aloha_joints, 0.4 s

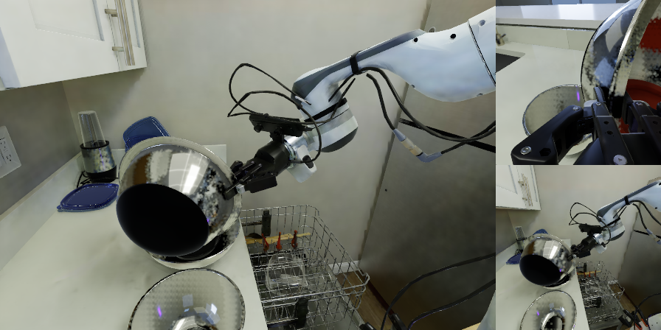R joints 28 -9 0 -131 79 100 64, 448 -319 252, 87 42 -26, 41 -91 -10, 20. Camera 533 105 505, -26 -87 -41, -96 28 2
[0.486, -0.149, 0.007, -2.294, 1.377, 1.752, 1.120, 0.23]

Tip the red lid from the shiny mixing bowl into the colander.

[0.407, 0.149, -0.073, -2.128, 1.520, 1.418, 1.217, 0.00]
